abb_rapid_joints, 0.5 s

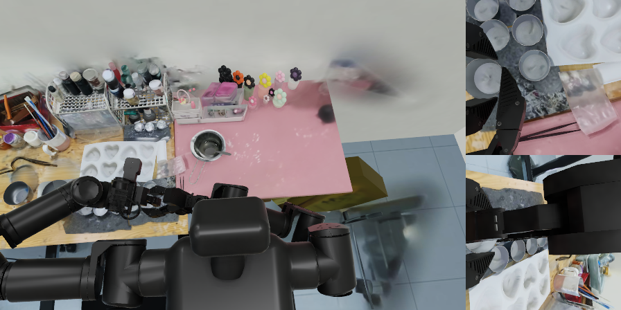R joints -19 -11 64 -118 -18 48 8, 256 282 70, 17 87 -46, 98 -19 0, 52. L joints -4 103 -21 -140 138 41 50, 257 281 65, 10 -3 -99, -20 -98 0, 52. Camera -24 -9 1160, 38 -2 -93, -6 -100 0
T_ROB_R: MoveAbsJ [-18.8,-11.3,64.3,-118.3,-17.7,48.1,8.4], vmax, fine, tool0;
T_ROB_R: g_MoveTo 51.7;
T_ROB_L: MoveAbsJ [-4.2,102.9,-20.8,-140.3,138.3,40.8,50.3], vmax, fine, tool0;
T_ROB_L: g_MoveTo 51.7;

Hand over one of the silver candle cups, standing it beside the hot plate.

T_ROB_R: MoveAbsJ [-19.4,-12.4,64.8,-118.8,-19.4,47.6,7.2], vmax, fine, tool0;
T_ROB_R: g_MoveTo 67.1;
T_ROB_L: MoveAbsJ [-5.3,104.6,-22.1,-139.7,137.5,41.1,47.7], vmax, fine, tool0;
T_ROB_L: g_MoveTo 47.2;
